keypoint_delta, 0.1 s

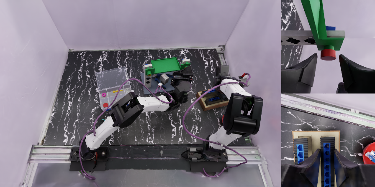R 463 867 491, 66 73 17, 25 0 -97, 27. L 238 746 589, 10 2 100, 0 -100 2, 46. Camera 939, -2 86 51, 100 2 0

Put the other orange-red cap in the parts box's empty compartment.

R499503497491505510498504485 L500500500500529500500471500
